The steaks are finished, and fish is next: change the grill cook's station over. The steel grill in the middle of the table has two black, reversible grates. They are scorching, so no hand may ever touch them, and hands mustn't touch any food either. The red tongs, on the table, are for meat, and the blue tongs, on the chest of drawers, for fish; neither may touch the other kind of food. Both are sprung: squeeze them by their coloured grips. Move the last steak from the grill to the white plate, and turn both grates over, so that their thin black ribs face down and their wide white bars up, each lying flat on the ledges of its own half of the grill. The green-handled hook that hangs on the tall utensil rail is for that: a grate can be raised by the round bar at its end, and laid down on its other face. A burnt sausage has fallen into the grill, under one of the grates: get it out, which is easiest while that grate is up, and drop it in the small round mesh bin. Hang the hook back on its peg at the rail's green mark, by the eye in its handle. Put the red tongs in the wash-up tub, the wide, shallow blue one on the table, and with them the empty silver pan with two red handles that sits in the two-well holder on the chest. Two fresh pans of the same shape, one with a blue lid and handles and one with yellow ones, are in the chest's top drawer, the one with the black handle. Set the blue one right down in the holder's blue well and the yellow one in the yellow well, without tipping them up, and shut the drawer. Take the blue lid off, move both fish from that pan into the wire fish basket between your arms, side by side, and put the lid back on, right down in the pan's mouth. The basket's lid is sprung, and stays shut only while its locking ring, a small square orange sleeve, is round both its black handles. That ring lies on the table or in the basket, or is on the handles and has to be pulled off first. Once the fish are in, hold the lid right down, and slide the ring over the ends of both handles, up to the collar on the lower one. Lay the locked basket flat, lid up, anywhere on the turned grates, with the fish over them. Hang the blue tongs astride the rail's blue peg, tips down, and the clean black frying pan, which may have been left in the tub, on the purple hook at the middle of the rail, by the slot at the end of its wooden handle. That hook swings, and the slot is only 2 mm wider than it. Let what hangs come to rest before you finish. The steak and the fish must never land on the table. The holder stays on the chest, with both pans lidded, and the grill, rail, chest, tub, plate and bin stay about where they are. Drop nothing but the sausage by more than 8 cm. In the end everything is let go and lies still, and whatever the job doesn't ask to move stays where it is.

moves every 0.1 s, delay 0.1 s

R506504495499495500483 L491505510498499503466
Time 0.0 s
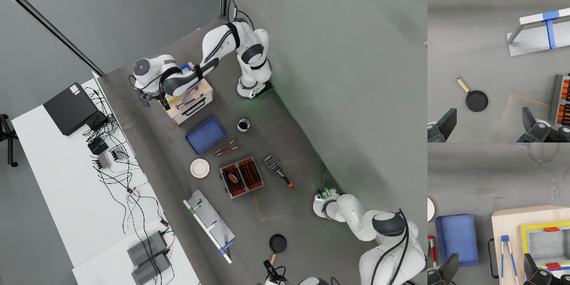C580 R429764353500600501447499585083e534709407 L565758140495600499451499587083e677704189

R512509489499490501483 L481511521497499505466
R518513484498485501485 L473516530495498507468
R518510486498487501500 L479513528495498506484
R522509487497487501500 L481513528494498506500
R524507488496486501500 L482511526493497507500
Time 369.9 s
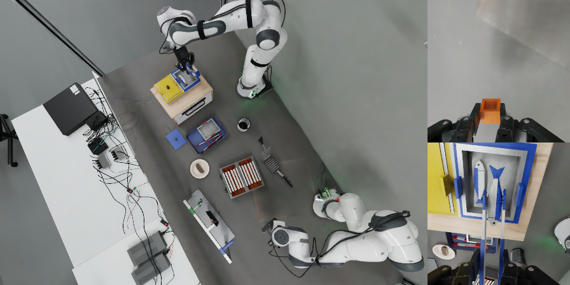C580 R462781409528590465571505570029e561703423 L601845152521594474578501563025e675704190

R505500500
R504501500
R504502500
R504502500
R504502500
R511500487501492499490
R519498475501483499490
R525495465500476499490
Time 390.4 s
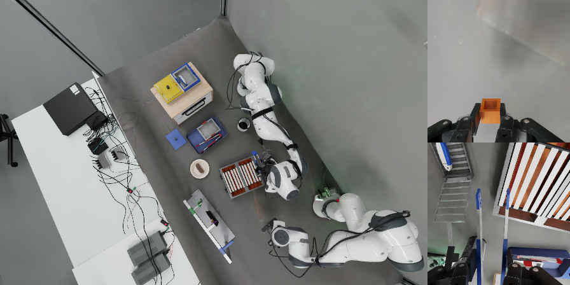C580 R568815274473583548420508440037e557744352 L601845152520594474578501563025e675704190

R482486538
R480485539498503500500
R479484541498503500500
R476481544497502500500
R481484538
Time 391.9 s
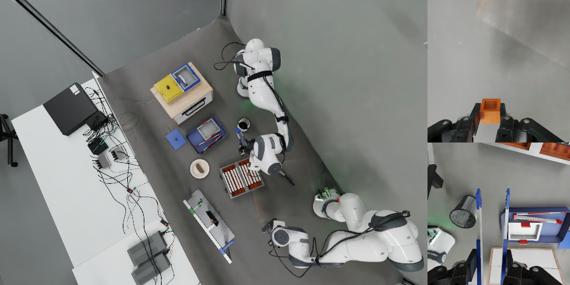C580 R541795303473584546419505442037e550713385 L601845152520594474578501563025e675704190

R476485542497502499500
R481489536497502499500
R479487537497503500500
R478486539497503500500
R476485542497503499500
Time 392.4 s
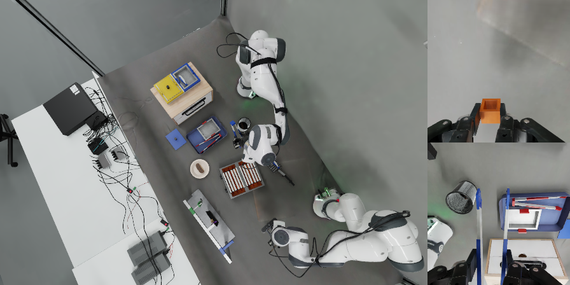C580 R532788313473584546418505442037e554708396 L601845152520594474578501563025e675704190

R481489535497502499500
R480488536496502499500
R480488537496502500500
R477486540496503500500
R482491534496503499500
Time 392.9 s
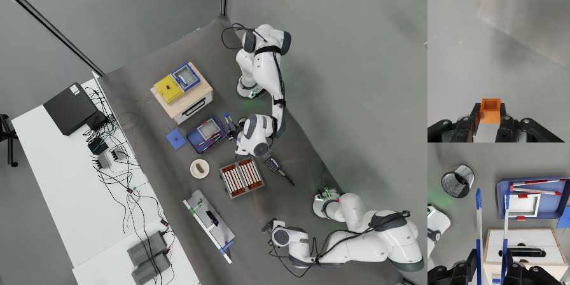C580 R523781323472585546418504443037e559705405 L601845152520594474578501563025e675704190

R481492536496503499500
R479493538496502499500
R476492541496502499500
R483496534496502499500
R482497536495502499500
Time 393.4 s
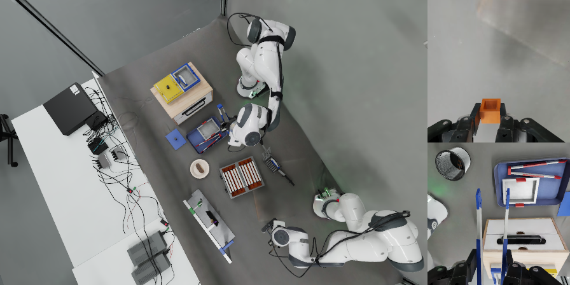C580 R513776333473585545418504444037e564703413 L601845152520594474578501563025e675704190

R481499538495501499500
R477500542496501499500
R473501546496501500500
R472503547496501500500
R471505548496500501500
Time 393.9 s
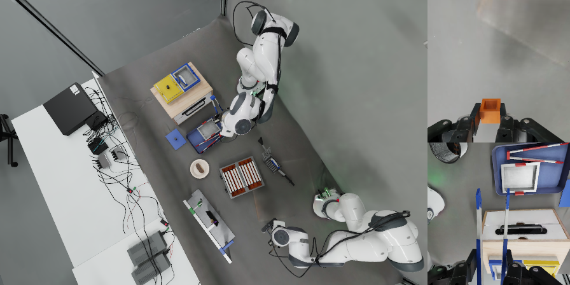C580 R504773345475586544418505444037e569703420 L601845152520594474578501563025e675704190

R479505538497500502500
R478506538498499502500
R475507540498499503500
R470508545498498503500
R476507539498499503500
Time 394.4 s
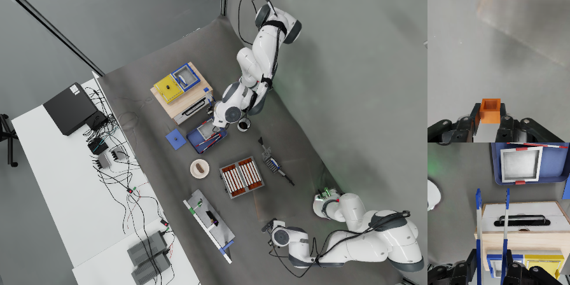C580 R495774356476587543418505443037e572704426 L601845152520594474578501563025e675704190

R476507540498499503500
R475507541499498503500
R471507545499498504500
R477507538499498503500
R477507539498499503500
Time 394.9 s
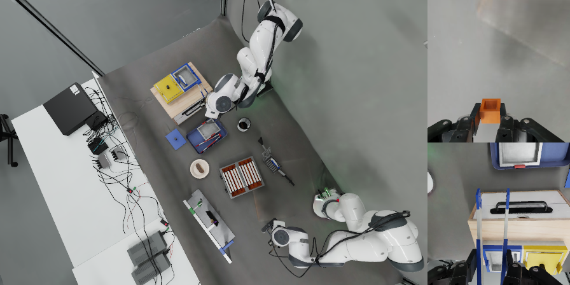C580 R485776368475587543419505442037e575704431 L601845152520594474578501563025e675704190

R476507540498498503500
R473507545498498503500
R479507538498498503500
R479507539499498503500
R478507539499498503500
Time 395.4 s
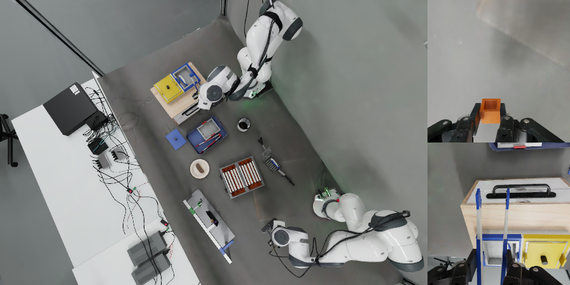C580 R475777379474587542419505441037e576705434 L601845152520594474578501563025e675704190

R475508543499498503500
R481507536498499503500
R481507537498498503500
R479507538499498503500
R476507542499497503500
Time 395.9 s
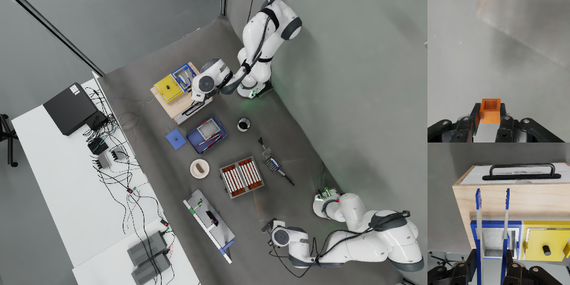C580 R466778390473587542420504440037e576705435 L601845152520594474578501563025e675704190

R483507535499498502500
R482507535498498502500
R480507536498498503500
R476507540499498503500
R483507533499498502500
